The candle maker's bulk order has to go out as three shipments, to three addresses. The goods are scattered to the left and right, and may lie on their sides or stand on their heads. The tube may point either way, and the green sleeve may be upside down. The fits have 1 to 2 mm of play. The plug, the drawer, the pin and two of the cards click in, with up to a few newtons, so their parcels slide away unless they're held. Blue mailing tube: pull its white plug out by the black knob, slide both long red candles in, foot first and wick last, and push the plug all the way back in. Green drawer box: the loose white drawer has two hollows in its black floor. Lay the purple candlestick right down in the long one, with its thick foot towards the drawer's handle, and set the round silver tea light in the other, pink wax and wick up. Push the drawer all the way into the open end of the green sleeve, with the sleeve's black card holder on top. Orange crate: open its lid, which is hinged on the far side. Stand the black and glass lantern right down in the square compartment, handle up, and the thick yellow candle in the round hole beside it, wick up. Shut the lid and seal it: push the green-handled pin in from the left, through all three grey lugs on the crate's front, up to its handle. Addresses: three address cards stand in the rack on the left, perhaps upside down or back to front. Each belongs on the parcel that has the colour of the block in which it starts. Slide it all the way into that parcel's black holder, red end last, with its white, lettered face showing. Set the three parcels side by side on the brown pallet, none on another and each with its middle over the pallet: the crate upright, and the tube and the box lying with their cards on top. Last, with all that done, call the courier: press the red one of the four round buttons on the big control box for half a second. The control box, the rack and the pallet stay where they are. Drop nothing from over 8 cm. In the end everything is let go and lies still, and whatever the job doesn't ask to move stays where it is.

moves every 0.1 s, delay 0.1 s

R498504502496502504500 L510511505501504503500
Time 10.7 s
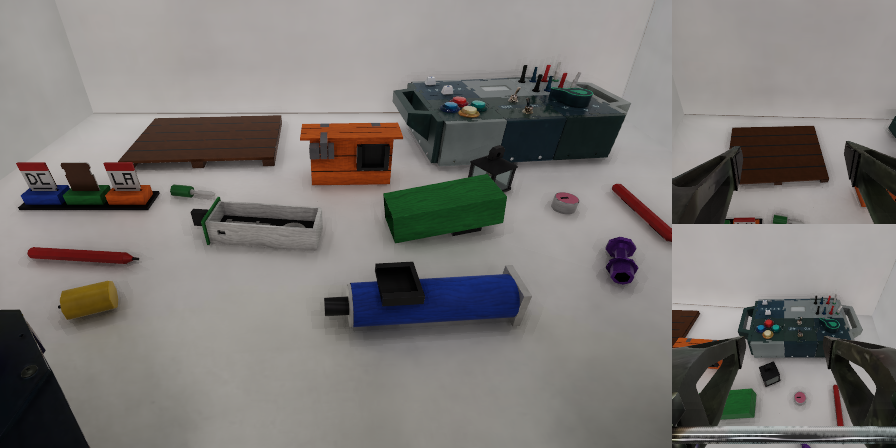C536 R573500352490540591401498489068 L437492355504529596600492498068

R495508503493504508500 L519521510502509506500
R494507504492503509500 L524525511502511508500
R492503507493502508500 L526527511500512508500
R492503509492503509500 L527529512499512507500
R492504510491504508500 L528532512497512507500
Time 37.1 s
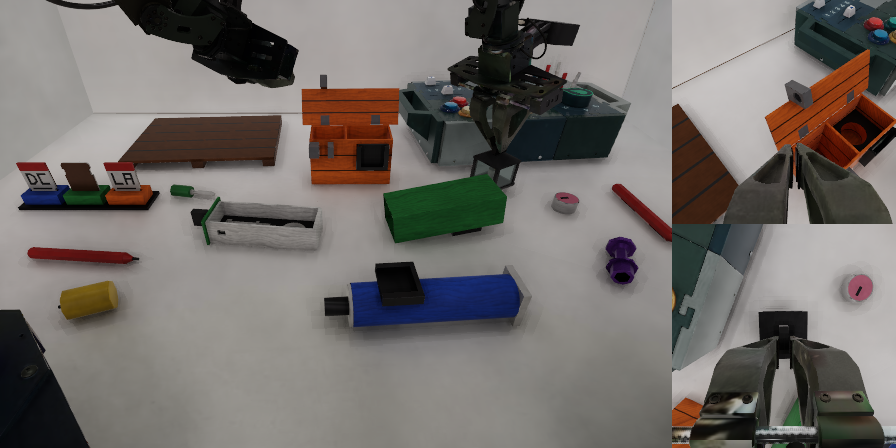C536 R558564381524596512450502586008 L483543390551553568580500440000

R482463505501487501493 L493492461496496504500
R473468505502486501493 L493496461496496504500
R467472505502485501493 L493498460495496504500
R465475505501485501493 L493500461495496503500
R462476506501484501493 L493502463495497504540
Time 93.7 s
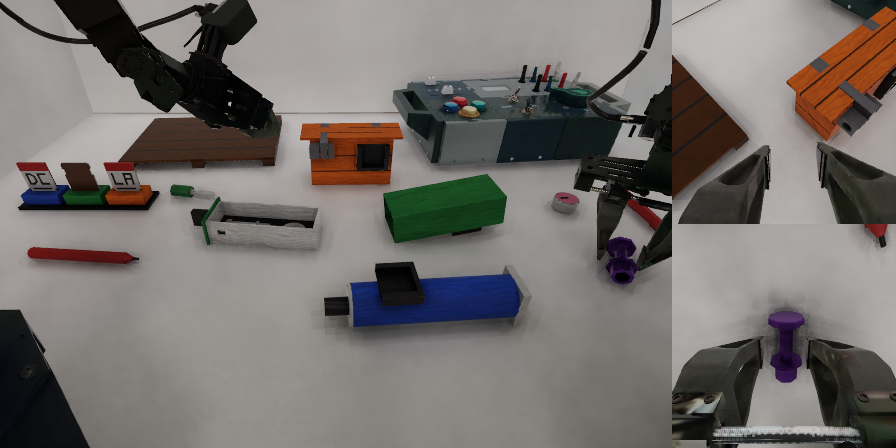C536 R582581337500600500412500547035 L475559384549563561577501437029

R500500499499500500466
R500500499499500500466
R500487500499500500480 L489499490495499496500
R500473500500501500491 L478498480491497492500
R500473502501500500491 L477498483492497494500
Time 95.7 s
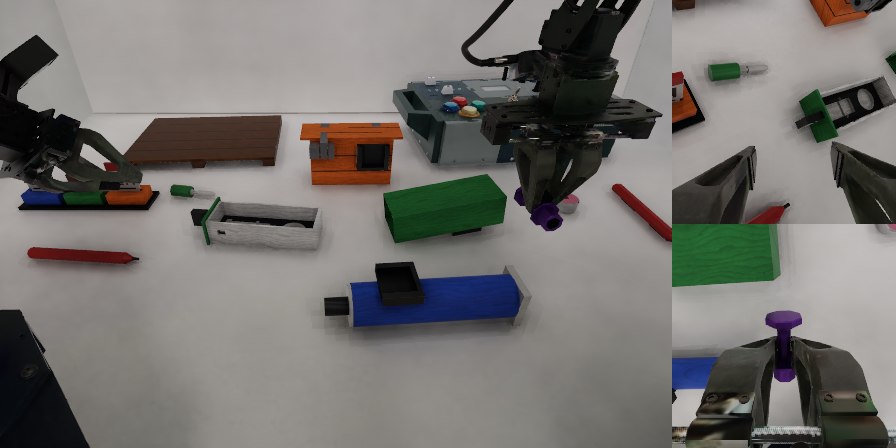C536 R551564341501600498401501489010 L435564349564565542577452457049

R459493509501484501491 L488514487494499495500
R457493509501483501491 L496508494497500497500
R459493509501484501491 L501505498
R457493509502484501491 L501504499
R456492509502484501491 L500504499
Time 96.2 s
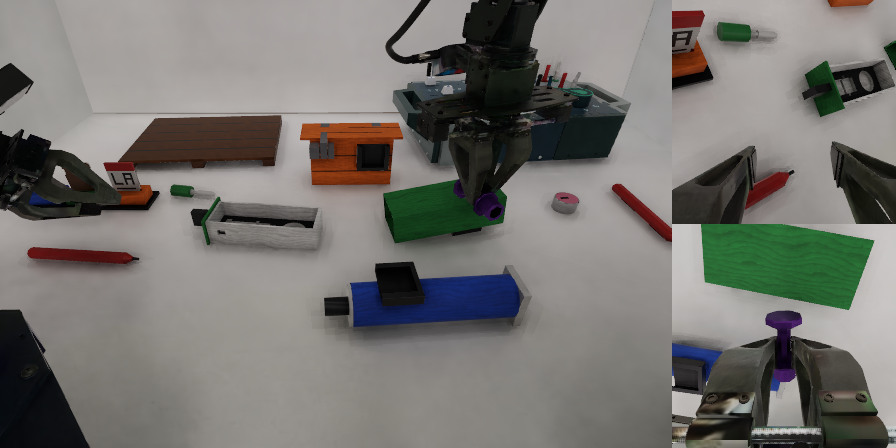C536 R535563343502600498405501468010 L432567346566564539575447461049

R458493508501484501491 L500504498
R458494508501484501491 L501502499
R455493509501483502491
R457493507501484501491
R456493508502484502491
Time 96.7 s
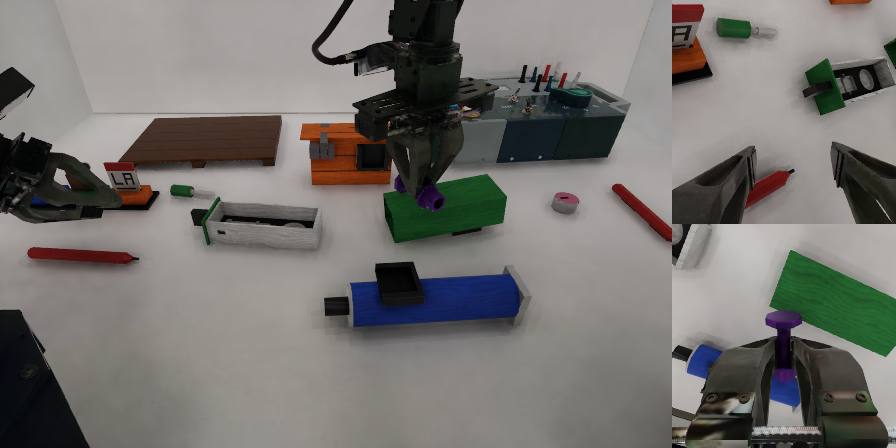C536 R519563346503600498415501447010 L432568346566564539575446461049

R455493509502483502491
R458493507501484502491
R456492507501484502491
R453493508502483502491
R456493506502484502491
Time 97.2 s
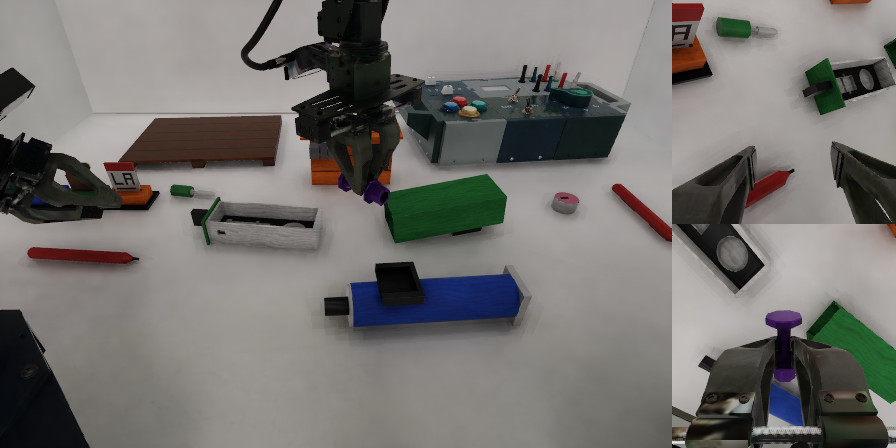C536 R503563349503600498430501429010 L432568346566564539575446461049

R456494505501484502491
R454494507501482502491
R459493506501485503491
R457493505502484503491
R455494506502482503491
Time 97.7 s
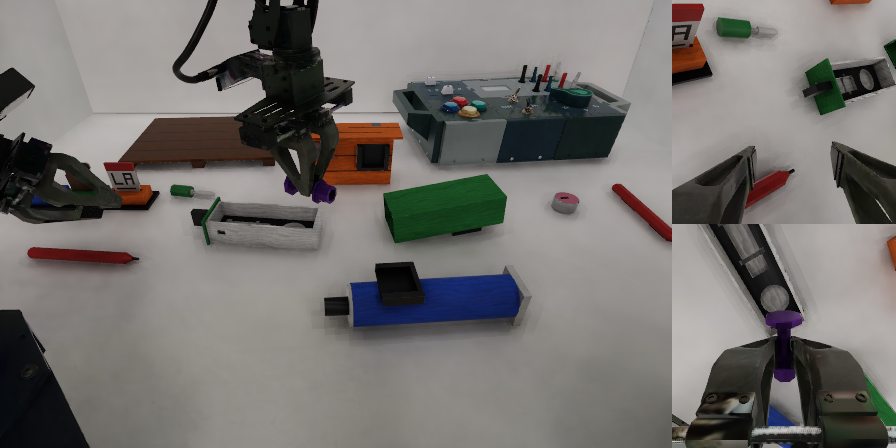C536 R489565351504600498446501416010 L432568346566564539575446461049

R461493504502485503491
R464495503501485502491
R466495503501485503491
R469494504502486503491
R473492502502490503491
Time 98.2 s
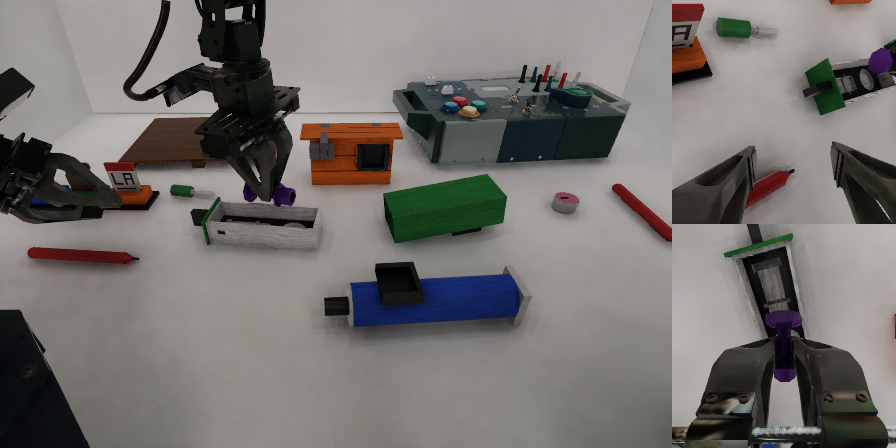C536 R477568353504600499466500406010 L432568346566564539575446461049

R477493501502491503491
R480493501502491503491
R483494500501491503491
R484493500501492503491
R484493500501492503491
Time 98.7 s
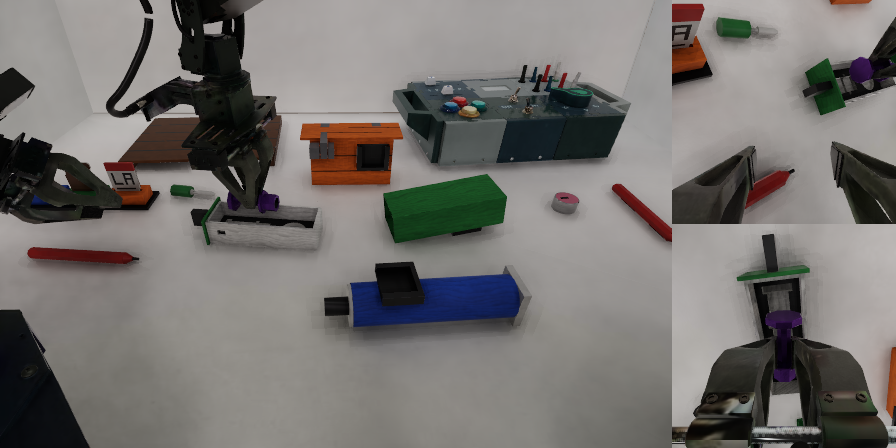C536 R472572353504600499478500403010 L432568346566564539575446461049

R484492501502493504491
R484493500502493503491
R485491499501494503491
R487488499501496503491
R487486499502497504491
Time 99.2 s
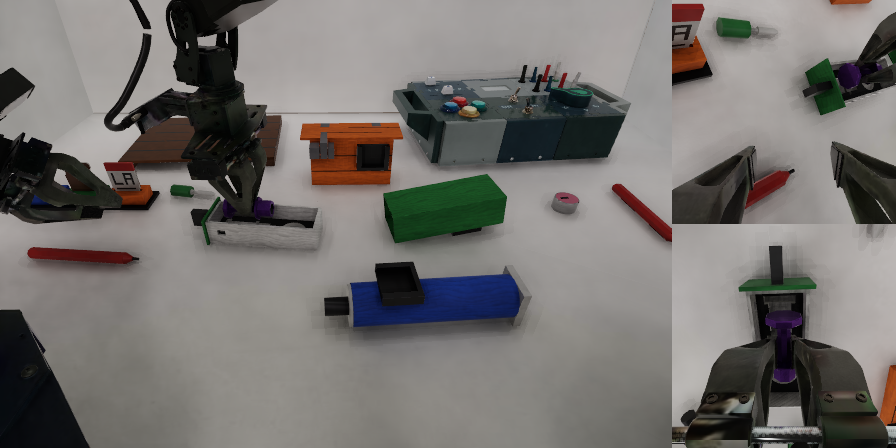C536 R470574354505600499485500401010 L432568346566564539575446461049

R489486499502498504491
R489486500502498504491
R490486499501498503491
R491486499501498503491
R493488500
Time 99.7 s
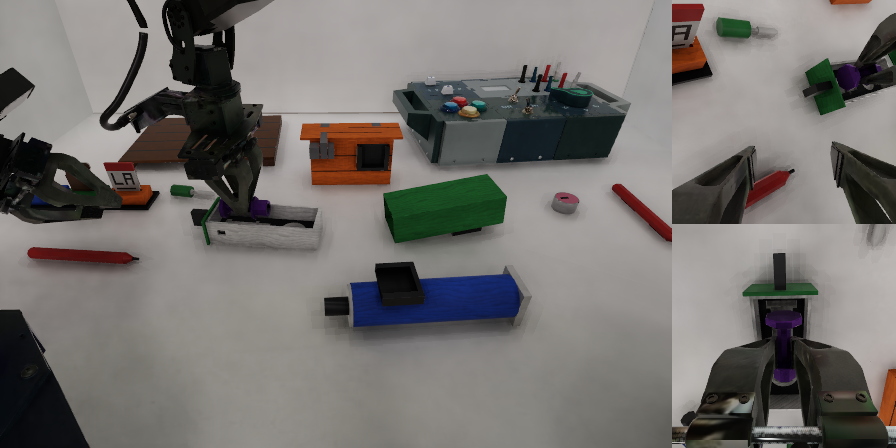C536 R469574353504600499486500401010 L432568346566564539575446461049

R495489502
R496491502
R497493501
R500497500
hold
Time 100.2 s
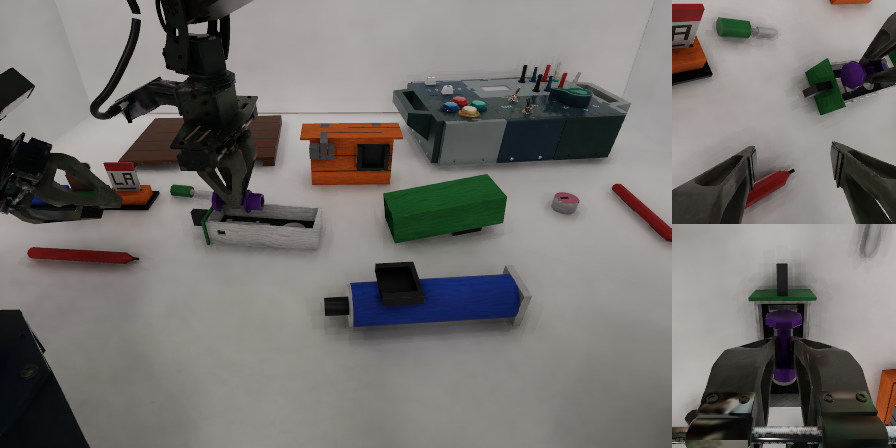C536 R467571354502600500487500401010 L432568346566564539575446461049

hold
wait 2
R502499499
R503497499
R504499498
R505503497
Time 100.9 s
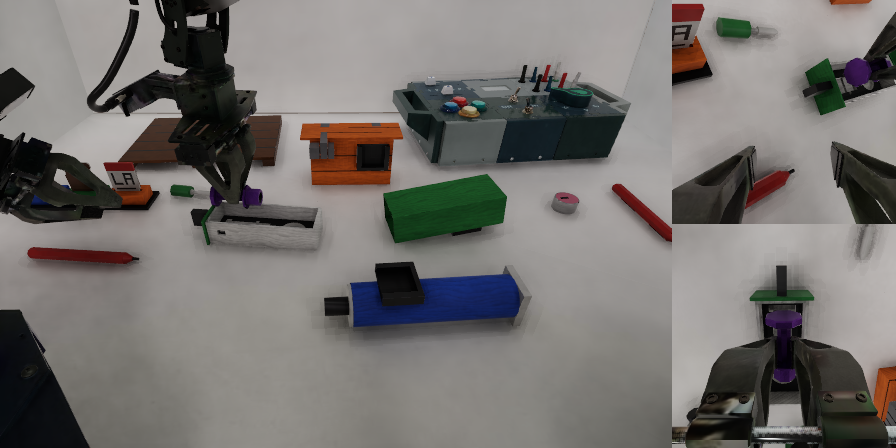C536 R467569354501600500487501401010 L432568346566564539575446461049

R506510497
R505513497
R505516498499500498491
R505514498
R505516498
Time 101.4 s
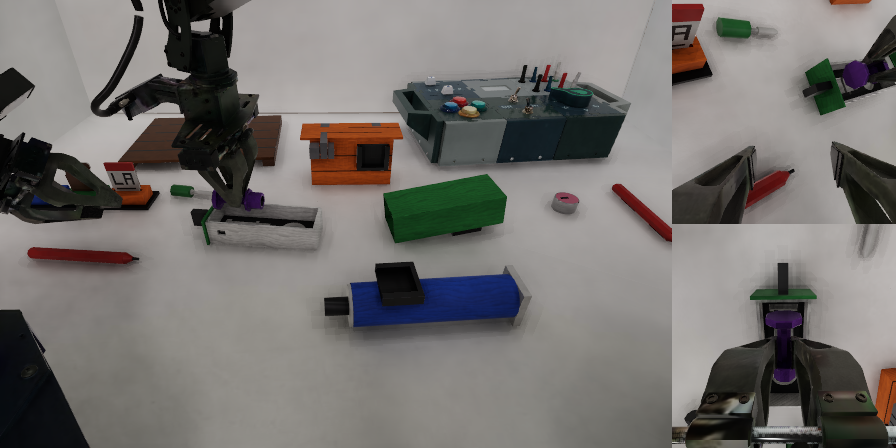C536 R467571353500600501487501401010 L432568346566564539575446461049

R506518498499501497491
R506520498499500497491
R505523498
R504523498499500498491
R503520498
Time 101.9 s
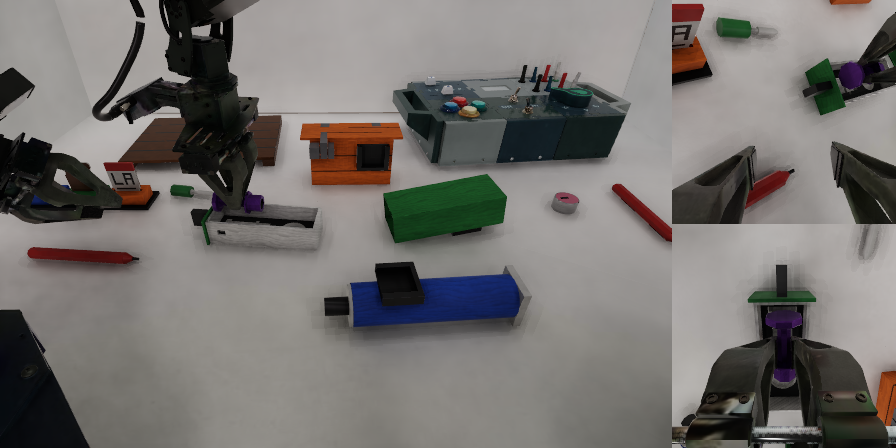C536 R467573354499600502487502401010 L432568346566564539575446461049

R504518498
R506517496498501497491
R505516496498501497491
R506516497498501497491
R506515497498500497491
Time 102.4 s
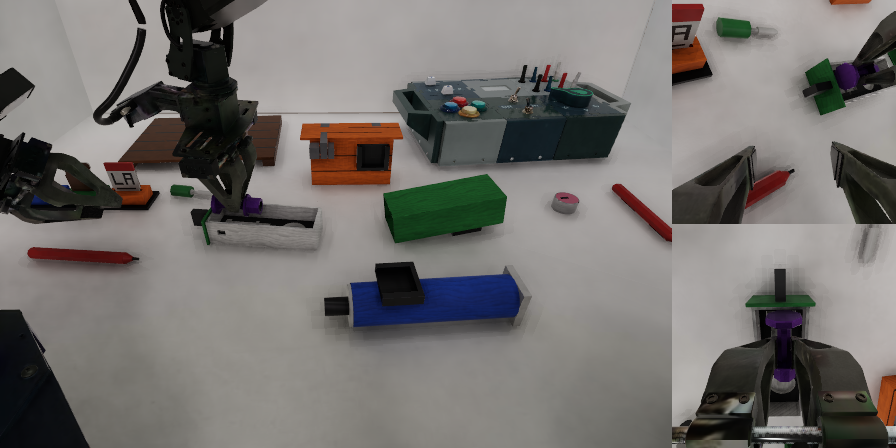C536 R467574354499600502487502401010 L432568346566564539575446461049

R505511498
R503507499
R502503500
R502502500
hold
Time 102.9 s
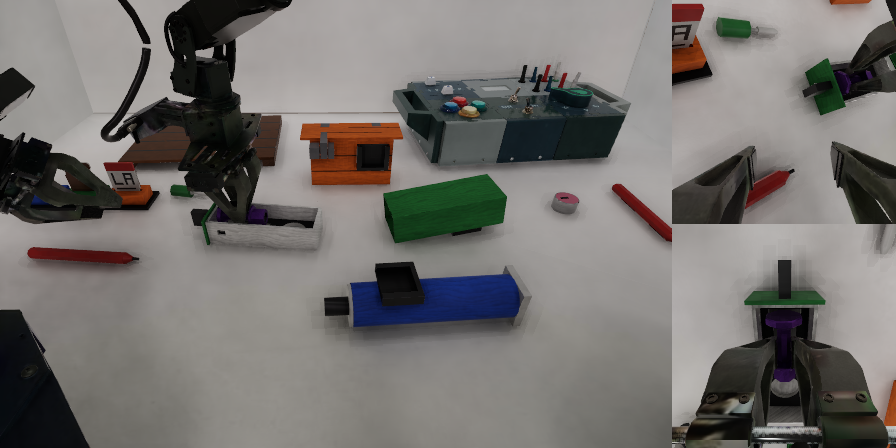C536 R468577353502600500487500401010 L432568346566564539575446461049

hold
R500501500
R500502501
R500502501
R500503501
R500503501
R500503501
R499502501
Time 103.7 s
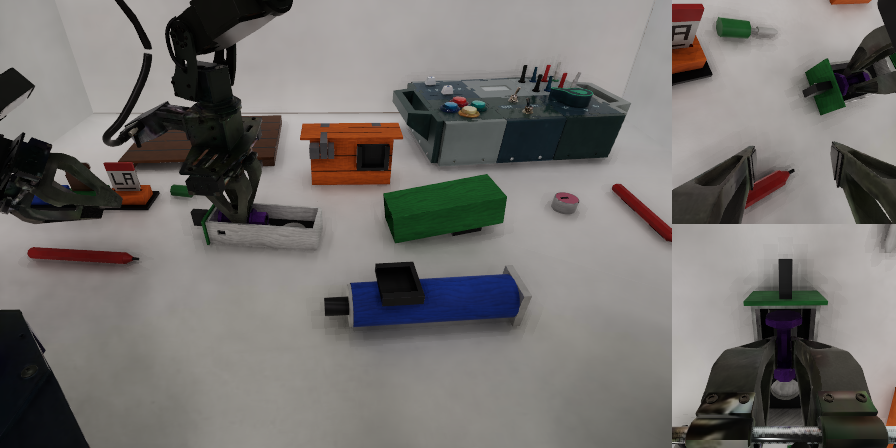C536 R468578353502600500487500401010 L432568346566564539575446461049

R499503501
R500503501
R501501502
hold
R500499502
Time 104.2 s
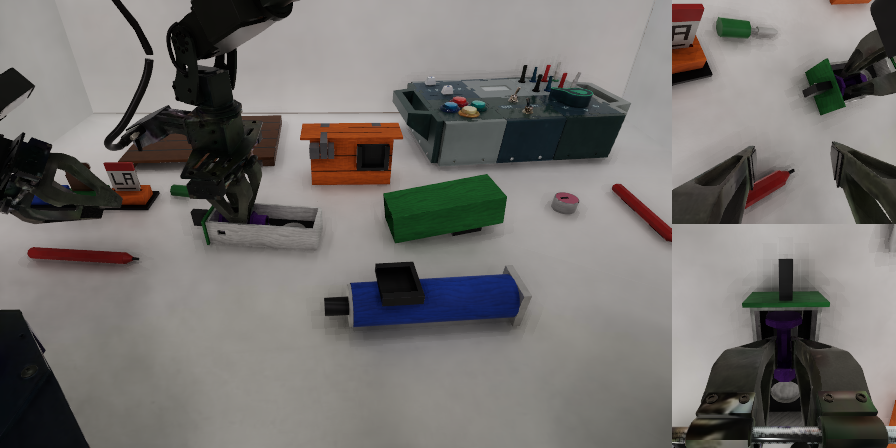C536 R468579353502600500487500401010 L432568346566564539575446461049

hold
R500499501500500500514
R500498501500501500507
R496487502501500502500
R495477505502500503500
R495470504502500503500
R495464503
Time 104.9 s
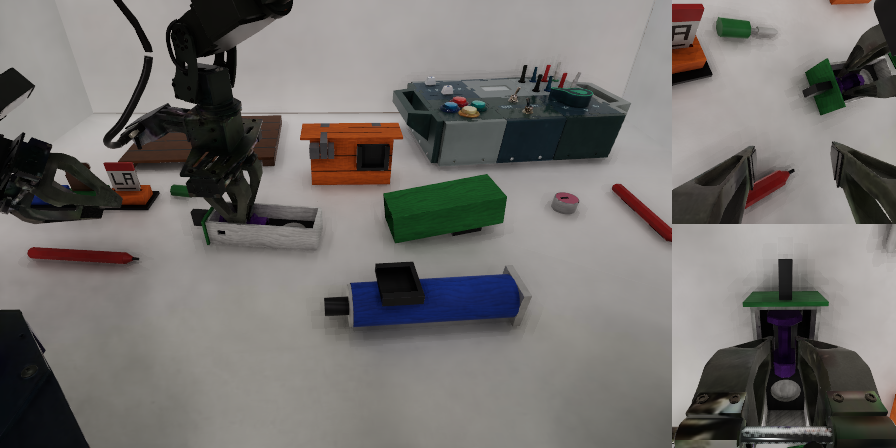C536 R468578353502600500487500401017 L432568346566564539575446461049

R499468502500500501500
R501472500500500500500
R513473501500508500500
R521469504501516501500
R532473506501519501500
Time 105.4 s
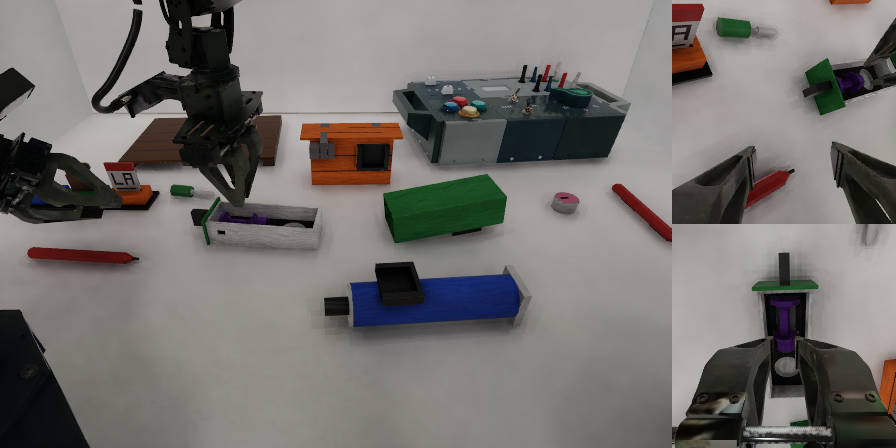C536 R471567353502600500479500402017 L432568346566564539575446461049

R539479508501517501500
R539485506501515501500
R540488506501514501500
R540490505501514501500
R542490505501514501500
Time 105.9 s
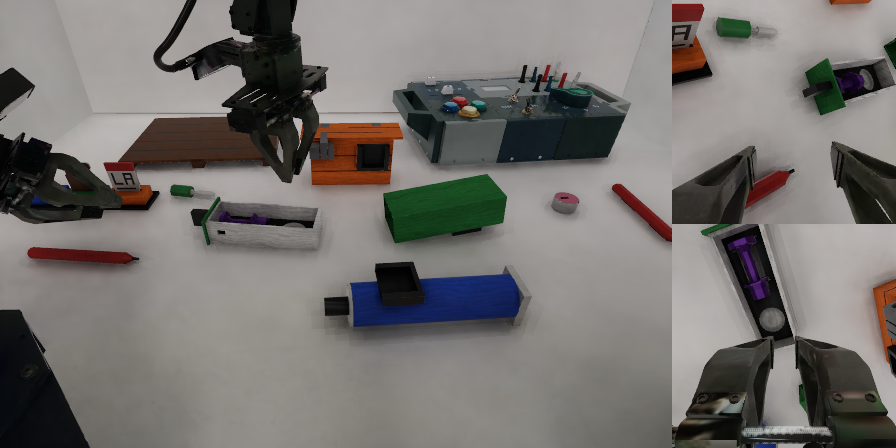C536 R488562356502600500456501410017 L432568346566564539575446461049

R528492504500509501500
R529493504500509500535
R534495502500511500535
R540494503501513500522
R530495504501510500500
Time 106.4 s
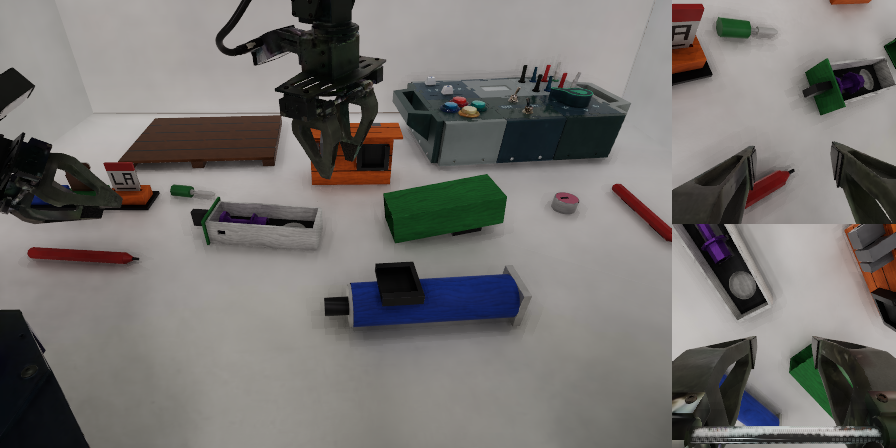C536 R503560358502600500441500419051 L432568346566564539575446461049

R529496504501509500500
R534497502500510500500
R541497503500512500500
R530498504500509501500
R530499502500509500500
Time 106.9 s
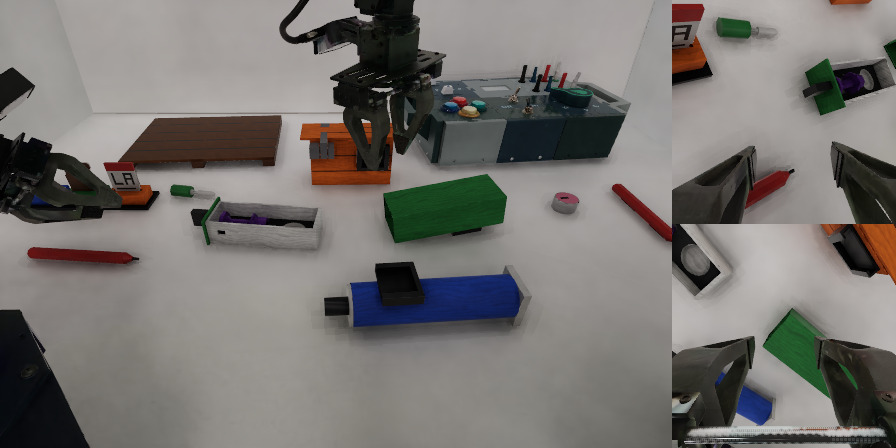C536 R517559360501600500429501429052 L432568346566564539575446461049

R533500501500511500500
R540500502500512500500
R532500502500509500500
R531501501500509500500
R533501501500511500500
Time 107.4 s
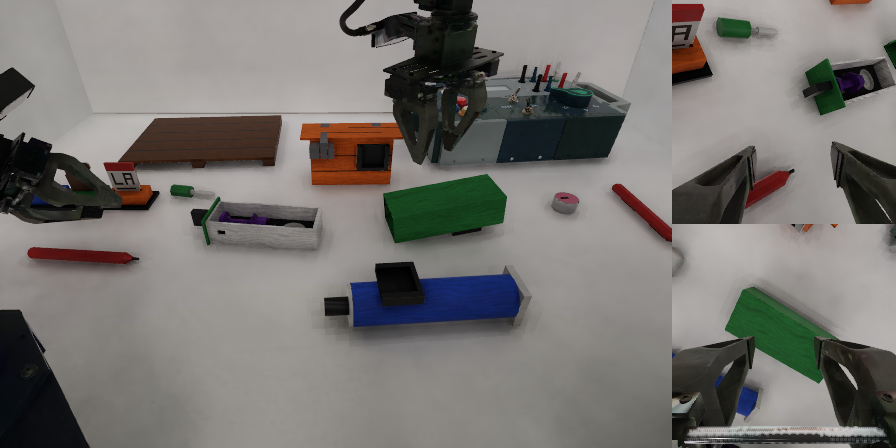C536 R530559362501600500420501439052 L432568346566564539575446461049

R540503502499513500500
R531502502499509500500
R530502502500509500500
R533503500500510500500
R540504502500513500500
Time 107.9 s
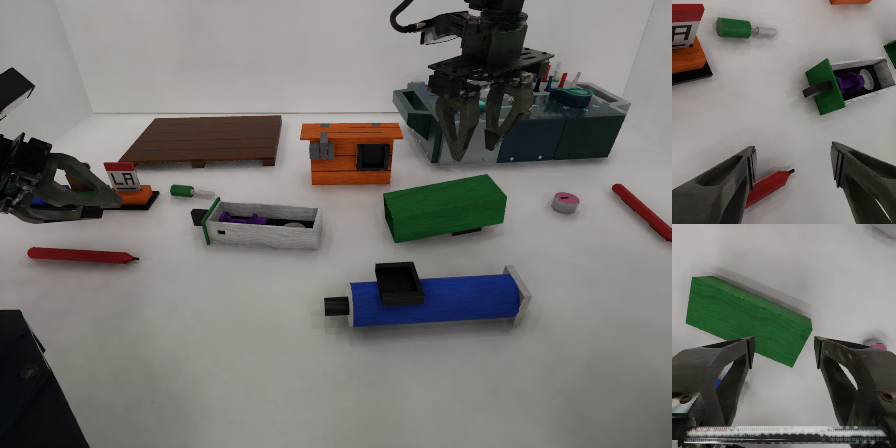C536 R543559364501600500412501452052 L432568346566564539575446461049

R530504501499510499500
R530505500499510500500
R532506500499511500500
R541507501499513500500
R530505501499510500500
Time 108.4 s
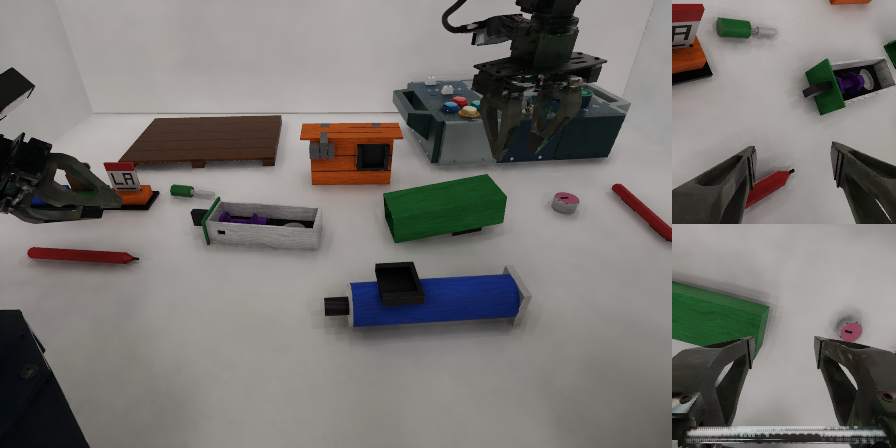C536 R558561366501600500405501468052 L432568346566564539575446461049

R528508500499511500500
R528510500499511500500
R531511499499512500500
R527512498498510500500
R519516496498509500500
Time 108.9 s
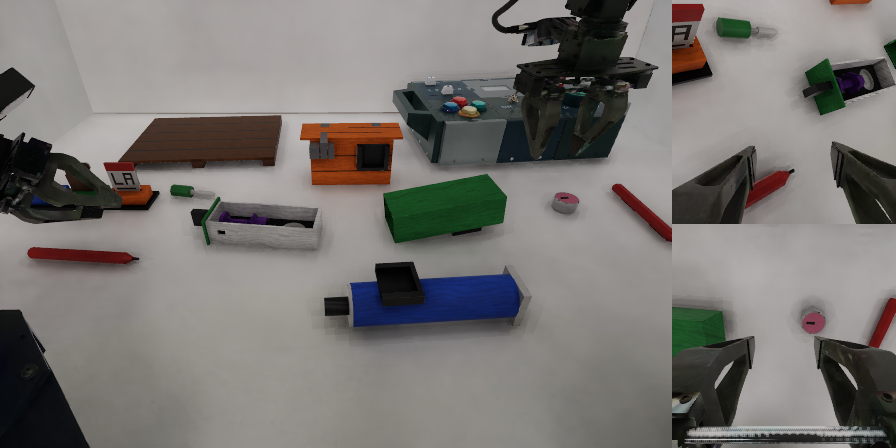C536 R572562368500600502401501484052 L432568346566564539575446461049

R514518495497508500500
R511517495497507500500
R509516494497506500500
R508514495498505500500
R506513494498505500500
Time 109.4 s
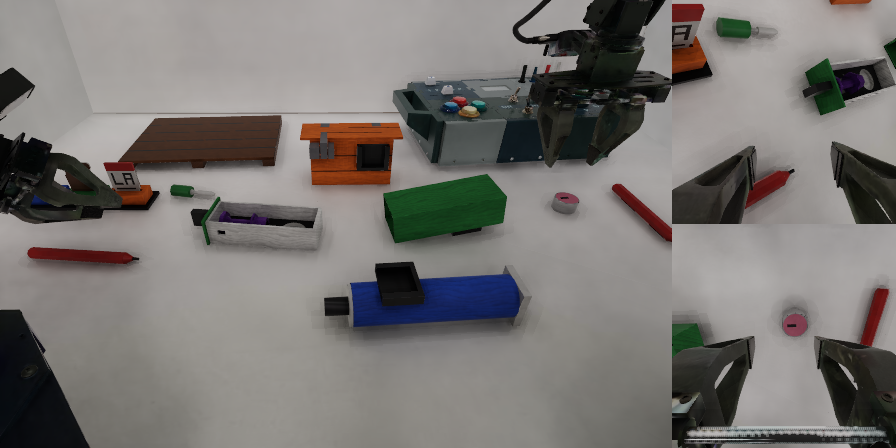C536 R577566369500600502400500495052 L432568346566564539575446461049

R506513494497505500500
R506513494497505500500
R506512494497504500500
R504509495498502500500
R502508495
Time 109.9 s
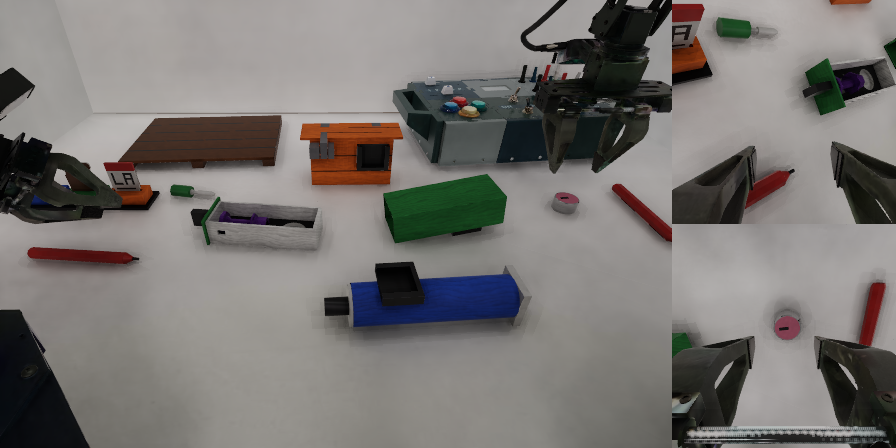C536 R580568369500600502400500501052 L432568346566564539575446461049

R501507494
R501507494
R500507493
R500507494
R501505495
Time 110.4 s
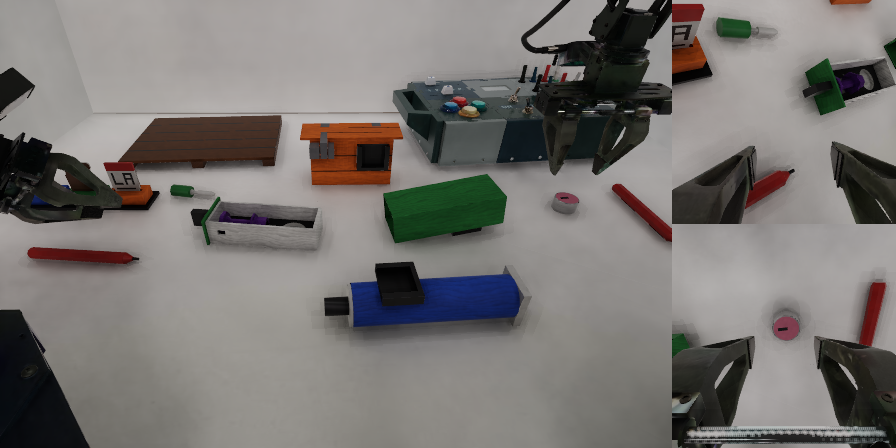C536 R580569368500600501400500501052 L432568346566564539575446461049

R501503497
R500502498
hold
hold
hold
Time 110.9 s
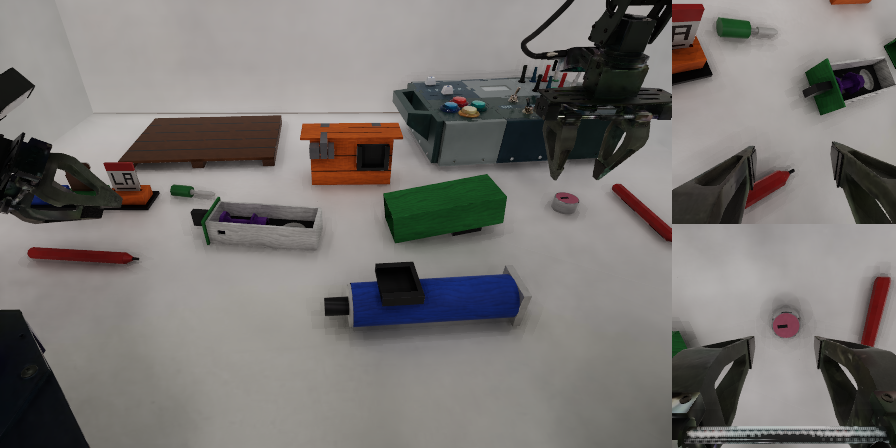C536 R580570367500600500400500501052 L432568346566564539575446461049

hold
R500506499
R500512499
R500515500
R500514500
R501512500
R501508500
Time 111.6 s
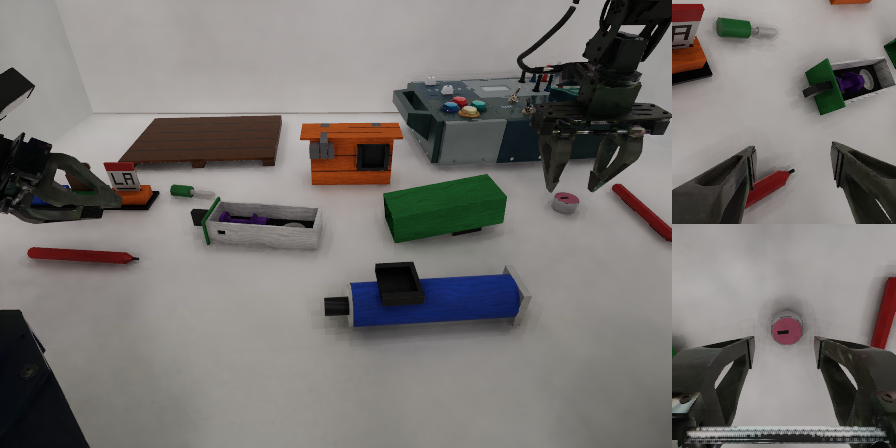C536 R580576367500600500400500501052 L432568346566564539575446461049

R500506501
R500507500
R500507501
R501507501
R500507501
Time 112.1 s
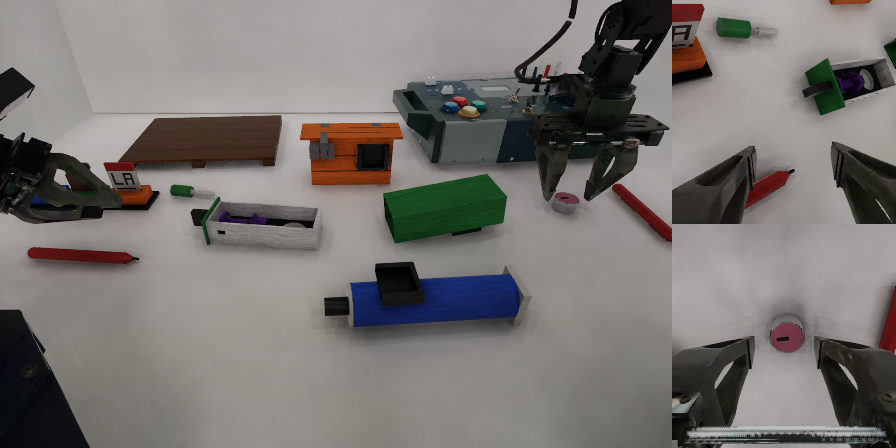C536 R580579367500600500400500501052 L432568346566564539575446461049

R500504500
hold
hold
hold
R500500500500500500468
